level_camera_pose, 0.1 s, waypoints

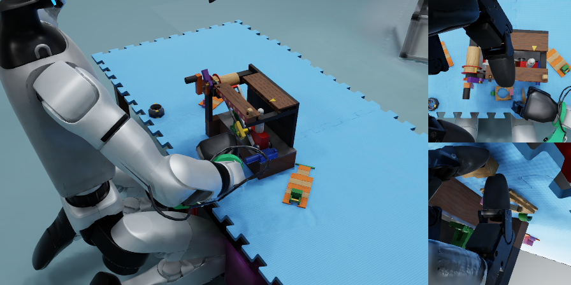R 1 644 694, 16 92 34, -51 -22 83, 11, tips 8 78 123, 4 98 117, -42 46 51. L -30 257 774, -32 67 -67, -91 -41 3, 51, tips -8 -57 130, -9 -116 125, -46 -48 60. Camera 655, 0 62 79, 100 0 0
R500661423516592534449478583011t500500500i500500500m500500500 L493564443468567433409459503051t500500500i500500500m500500500

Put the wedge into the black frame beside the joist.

R499655425518595524447489584000 L493565444468567433409459503057t500499500i500501500
